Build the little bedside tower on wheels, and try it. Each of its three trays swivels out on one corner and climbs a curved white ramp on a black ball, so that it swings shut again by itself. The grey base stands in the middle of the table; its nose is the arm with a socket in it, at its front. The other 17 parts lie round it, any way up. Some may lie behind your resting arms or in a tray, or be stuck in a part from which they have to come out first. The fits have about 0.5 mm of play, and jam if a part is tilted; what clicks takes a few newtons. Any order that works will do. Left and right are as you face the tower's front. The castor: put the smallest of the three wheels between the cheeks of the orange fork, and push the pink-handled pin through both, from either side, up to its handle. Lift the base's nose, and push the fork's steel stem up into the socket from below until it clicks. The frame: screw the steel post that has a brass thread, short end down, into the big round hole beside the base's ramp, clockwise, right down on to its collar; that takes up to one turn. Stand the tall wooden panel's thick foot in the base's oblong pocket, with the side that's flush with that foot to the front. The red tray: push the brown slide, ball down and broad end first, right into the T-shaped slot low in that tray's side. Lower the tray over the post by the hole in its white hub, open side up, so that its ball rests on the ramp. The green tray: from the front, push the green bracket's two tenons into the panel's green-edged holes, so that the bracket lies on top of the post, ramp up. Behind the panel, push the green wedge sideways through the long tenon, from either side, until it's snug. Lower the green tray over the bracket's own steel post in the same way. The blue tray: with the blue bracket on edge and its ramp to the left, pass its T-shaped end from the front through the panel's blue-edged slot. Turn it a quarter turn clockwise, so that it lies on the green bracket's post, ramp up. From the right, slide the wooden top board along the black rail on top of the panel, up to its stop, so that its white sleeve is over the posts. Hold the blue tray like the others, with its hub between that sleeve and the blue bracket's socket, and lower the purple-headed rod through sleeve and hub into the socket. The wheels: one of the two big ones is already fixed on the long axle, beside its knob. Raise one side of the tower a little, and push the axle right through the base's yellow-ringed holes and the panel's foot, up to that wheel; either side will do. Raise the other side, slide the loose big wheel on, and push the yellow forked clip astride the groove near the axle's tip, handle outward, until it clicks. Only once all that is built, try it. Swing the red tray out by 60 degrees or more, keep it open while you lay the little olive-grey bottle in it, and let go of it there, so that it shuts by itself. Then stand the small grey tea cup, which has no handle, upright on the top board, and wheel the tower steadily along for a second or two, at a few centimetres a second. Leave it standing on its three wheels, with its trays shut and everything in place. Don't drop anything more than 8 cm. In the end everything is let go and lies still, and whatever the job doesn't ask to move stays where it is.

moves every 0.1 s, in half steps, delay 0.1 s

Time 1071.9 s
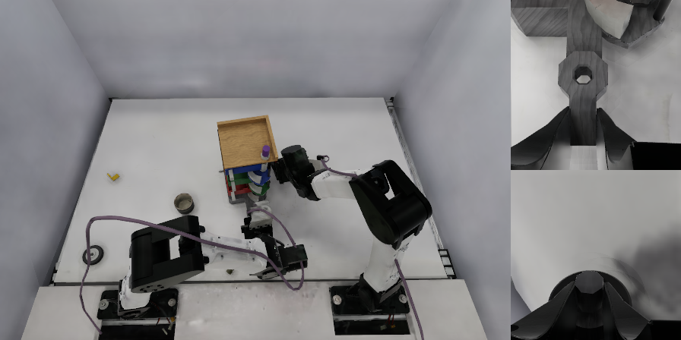C558 R518705387486564576513577438017 L500702335482533593598499519016

R475496494 L497512500493498498490
R475496494 L497512500493498498490
R473496495503498500490 L497512500493498498490
R478496497 L497512500493498498490
R483496498 L497512500493498498490
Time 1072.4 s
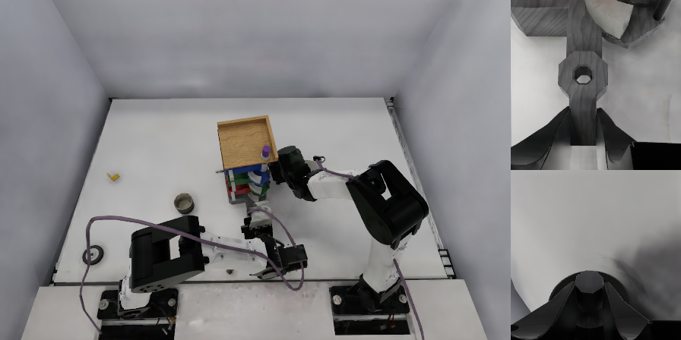C558 R515705386487564576513577438017 L500702335483533593598499519016

R489496499 L497512500493498498490
R492496499 L497510500493498498490
R492496499 L497510500493498498490
R492496499 L497510500493498498490
R492496499 L497510500493498498490
R493496501 L497510500493498498490
R493496501 L497512500493498498490
R493496501 L497512500493498498490
R493496501 L497510500493498498490
R493496501 L497510500493498498490
R494498499 L497510500493498498490
R496496501 L497510500493498498490
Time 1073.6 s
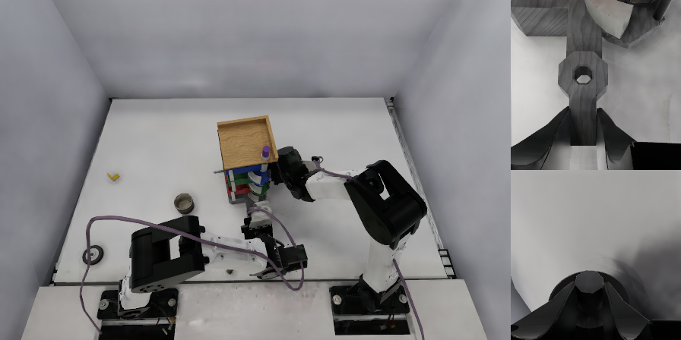C558 R514705386487563576513577438017 L500702335483533593598499519016

R496498501 L497510500493498498490
R496498501 L497510500493498498490
R496498501 L497510500493498498490
R496498501 L497508500493498498490
R496496501 L497510500493498498490
R496496501 L497510500493498498490
R496496501 L497510500493498498490
R496498501 L497510500493498498490
R496498501 L497510500493498498490
R496498501498498501490 L498504501490498497490
R497500502496498501490 L497498502489498499490
L498496504489498499490
R497502502493498501490 L498492504488500497490
R498504501493500501490 L499486506485500497490
R500502503493500501490 L501484504485500497490
